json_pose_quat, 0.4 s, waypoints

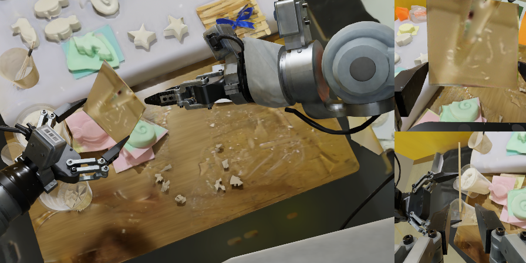R 362 57 280, 24 82 -51, 40 -57 -72, 28. L 368 141 224, 54 -77 -34, -82 -58 -1, 92. Camera 108 56 920, 28 -7 -96, -23 -97 0
{"right": {"position": [0.362, 0.057, 0.280], "rotation": [0.448, -0.860, -0.126, -0.208], "gripper": 0.028}, "left": {"position": [0.368, 0.141, 0.224], "rotation": [0.263, 0.725, -0.378, 0.512], "gripper": 0.092}}

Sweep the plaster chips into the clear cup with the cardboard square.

{"right": {"position": [0.375, 0.102, 0.253], "rotation": [0.449, -0.860, -0.126, -0.207]}, "left": {"position": [0.368, 0.141, 0.223], "gripper": 0.077}}
